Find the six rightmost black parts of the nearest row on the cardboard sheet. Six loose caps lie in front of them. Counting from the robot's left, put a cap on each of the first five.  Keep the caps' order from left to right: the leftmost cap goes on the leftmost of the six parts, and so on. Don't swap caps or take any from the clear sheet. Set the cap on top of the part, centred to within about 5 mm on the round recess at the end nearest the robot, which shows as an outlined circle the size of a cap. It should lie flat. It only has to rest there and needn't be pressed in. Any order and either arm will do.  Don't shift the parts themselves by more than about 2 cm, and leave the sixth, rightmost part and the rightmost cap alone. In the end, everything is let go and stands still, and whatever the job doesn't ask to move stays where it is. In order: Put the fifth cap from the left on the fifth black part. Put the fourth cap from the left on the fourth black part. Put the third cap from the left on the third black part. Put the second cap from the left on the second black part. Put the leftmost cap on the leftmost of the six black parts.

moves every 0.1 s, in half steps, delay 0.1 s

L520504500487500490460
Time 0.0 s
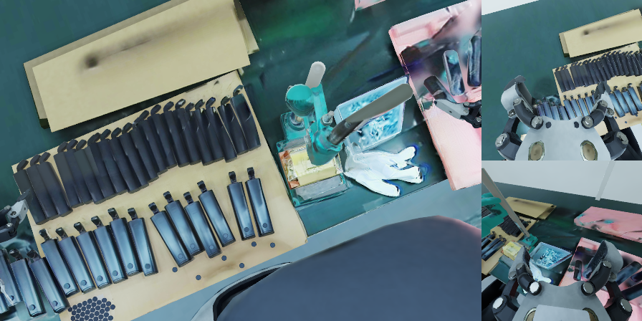C578 R588709334431525568570500571121e627687213 L398706280487559580599503514120e447698171

L538506500475500477460
L544498505473500476460
L539500505473500478460e436476523
L540502503470500479460e413462510
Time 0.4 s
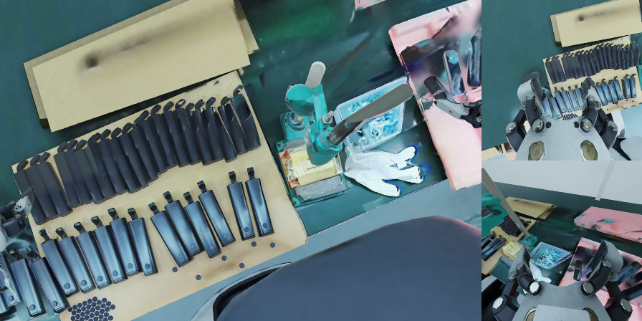C578 R588709334431525568570500571121e627687213 L407708280499575567598487516061e439695176

L534508498466500482460
L533506500466500482471
L529510496466498484484e380400506
L525510494464498487495
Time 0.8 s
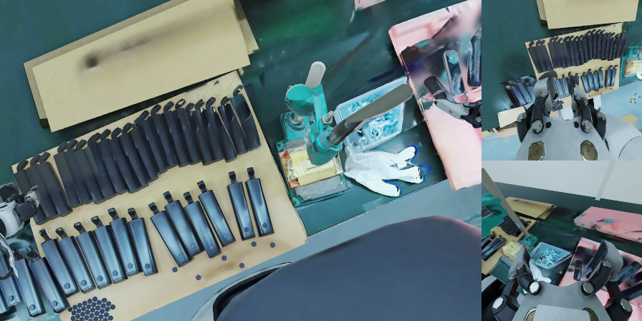C578 R588709334431525568570500571121e627687213 L415709279511587547595476521017e420682178

L525510494462496487500
L528508498465496486500e436408547
L524508496464496487500
L524510496462494491500
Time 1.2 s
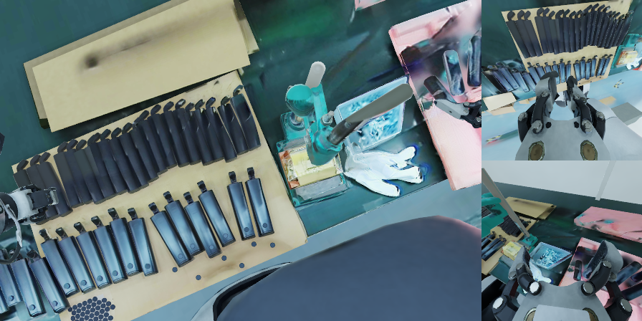C578 R588709334431525568570500571121e627687213 L422712278521595523591472531016e406664186

L529508498464492492500
L530508497463490494500
L533508496463488494500
L537510495464486496500
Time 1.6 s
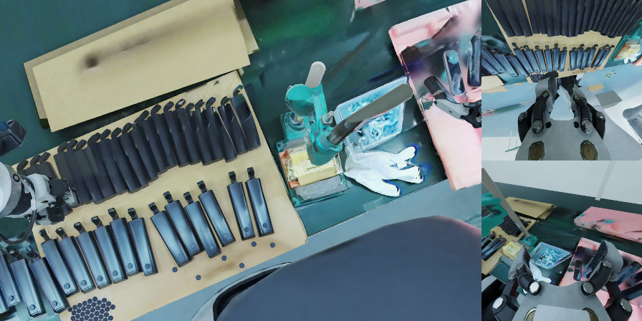C578 R588709334431525568570500571121e627687213 L430714276528596499586475545016e402651199

L539512496465486499500
L546516495466484502500
L549518494468480503500
L557520491471476506500
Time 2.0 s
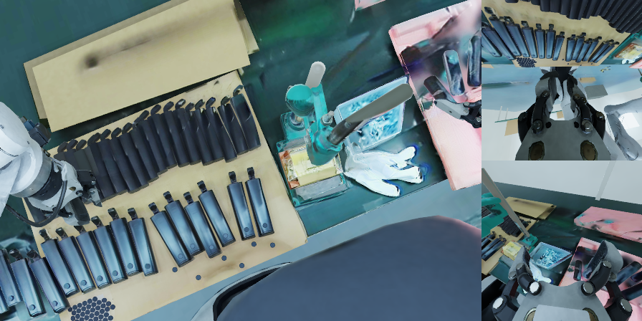C578 R588709334431525568570500571121e627687213 L441717275531593479579487561016e404642212

L559522492473474510500
L566524491477474511500
L552528489478470523500e560356592
L527522490484474521500e555384570
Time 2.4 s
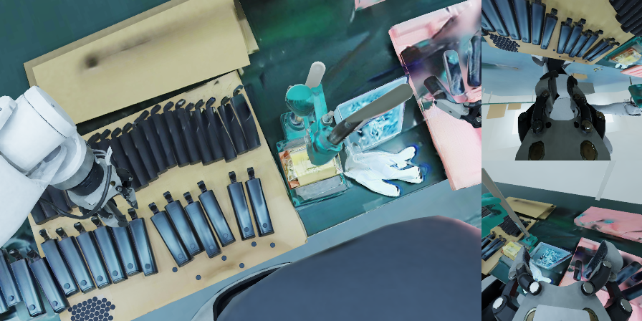C578 R588709334431525568570500571121e627687213 L455720274534590471569497572016e410632224

L529526485483468527500e569392570
L538530485486464531500e579410566
L526522488491476524500e564436548
L534524485492474523500e550462535
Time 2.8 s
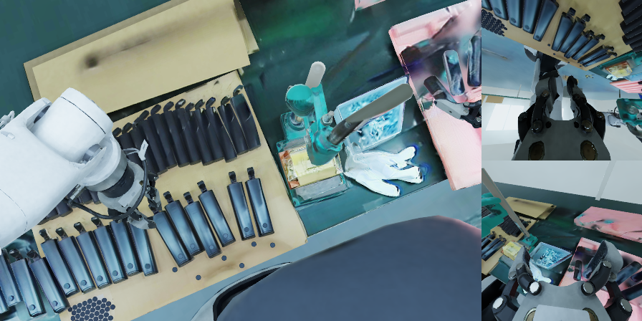C578 R588709334431525568570500571121e627687213 L463724273528591470553511584016e420618234

L544526485493472523500
L558526481497470521500
L559526482500470520500
L554526483501470521500e582460536
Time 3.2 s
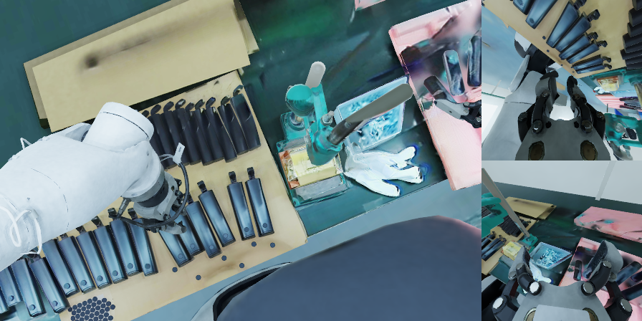C578 R588709334431525568570500571121e627687213 L474730271522594474528519594016e431613241

L553526485503472521500e583466535
L546526486507472523500
L552526484507470519500
L553526481508470517500
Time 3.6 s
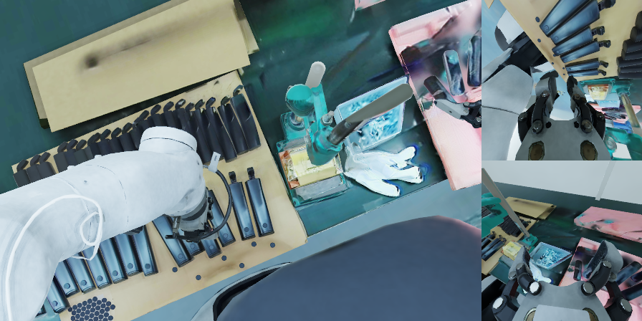C578 R588709334431525568570500571121e627687213 L485735269513598483502517599016e440613245

L559526482508470515500e417626488
L551514480504478502500e438602486
L551512482503482499500
L538514494508478506500
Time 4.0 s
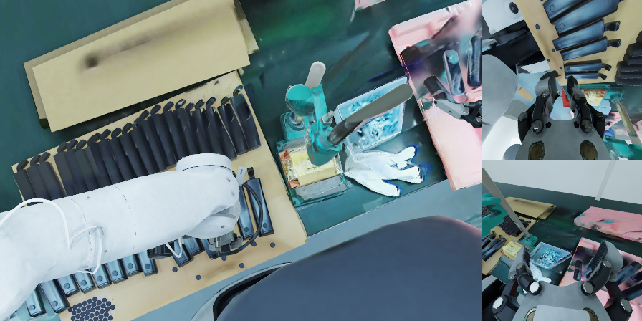C578 R588709334431525568570500571121e627687213 L493739267506599491483510598016e433627245

L542514486506482505500e505552504
L526508488503490504500e493550497
L522508491502492501500
L520508496504490502500
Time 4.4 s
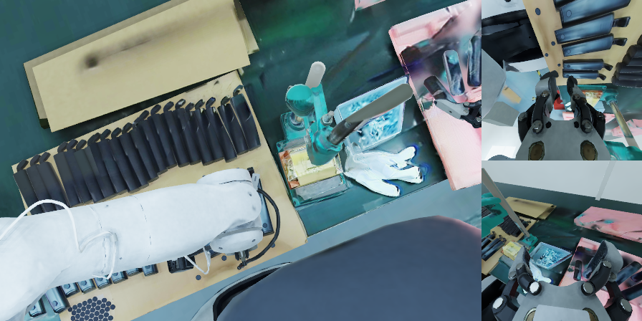C578 R588709334431525568570500571121e627687213 L498742266503600495473506596016e434635245

L520508494505490503500e498544495
L519506493504492502500e492552489
L520506490500492500500
L518504495502492501500
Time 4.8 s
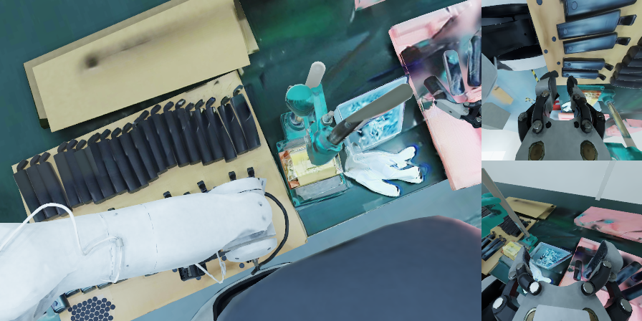C578 R588709334431525568570500571121e627687213 L501743265501600498467502594016e434642244

L517504497504492502500e500542491
L512504497504494502500e494550484
L511504492
L504500495
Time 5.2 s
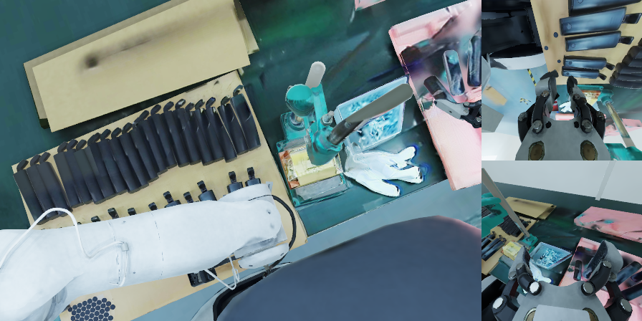C578 R588709334431525568570500571121e627687213 L503744265500600500463500593016e434648243

hold
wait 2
L505528494
L510558487
L508546484e508548488
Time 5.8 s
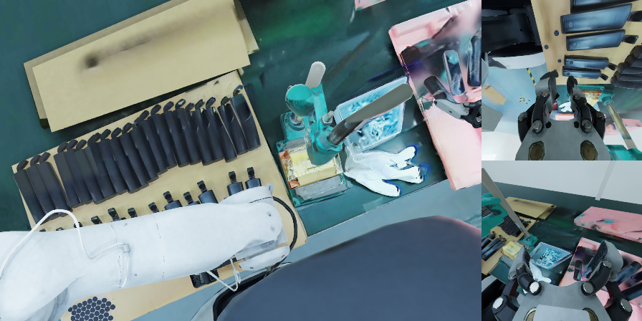C578 R588709334431525568570500571121e627687213 L505749264501600501463499593016e435651242

L507540486e506548483
L510544487
L509546486
L504528491
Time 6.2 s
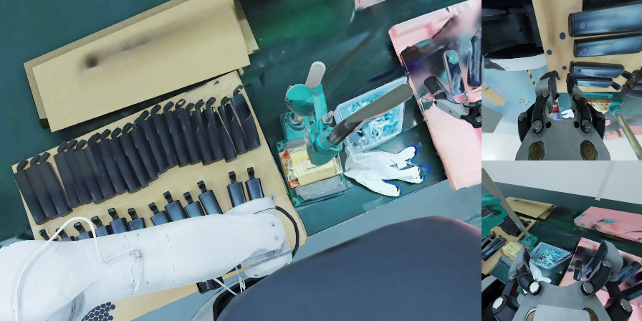C578 R588709334431525568570500571121e627687213 L506757262500600501463500593016e437658241

L502522496
L500524500
L499526497e505524489
L499520497e502522490
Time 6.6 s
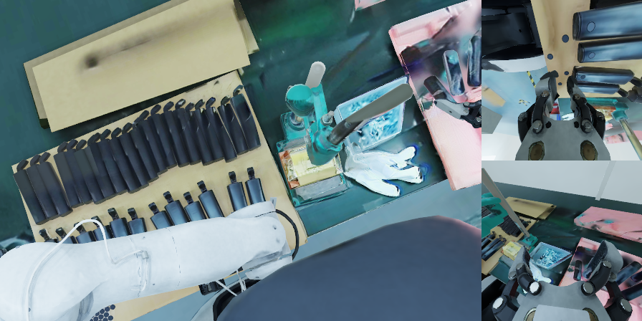C578 R588709334431525568570500571121e627687213 L506761262500600501463499593016e438661240

L499514502
L496510509
L498508510
L499504511
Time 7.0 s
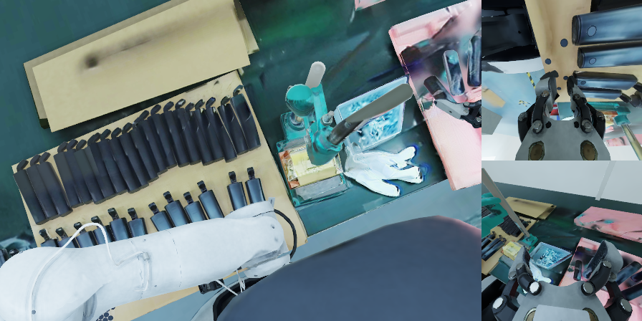C578 R588709334431525568570500571121e627687213 L505764262500600500463500593016e438663239

L499500513
L499500511
L501500507
L501498503
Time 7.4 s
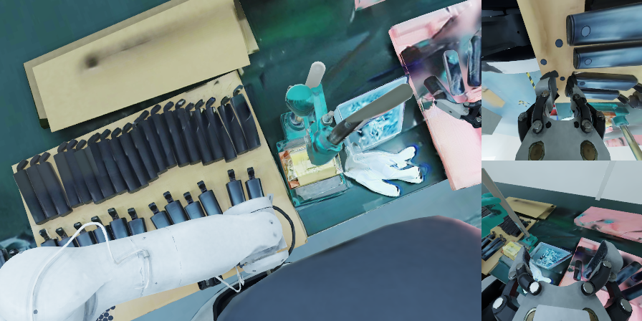C578 R588709334431525568570500571121e627687213 L505764264500600500463500593016e439663239

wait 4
L504504497
L505506494
L503508495
L497510496
L496508498
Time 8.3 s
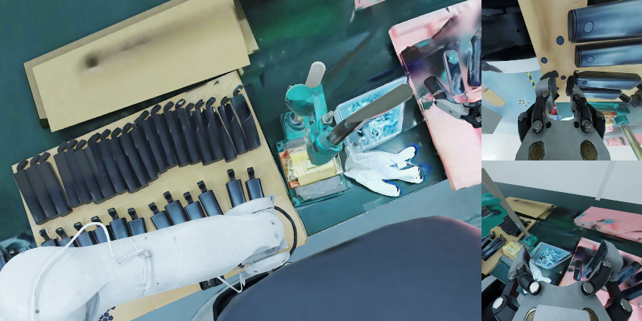C578 R588709334431525568570500571121e627687213 L506764263501600500463500593016e439664239

L497506496
L499504497499500502490
L499504497499500502490
L496504498500500500495
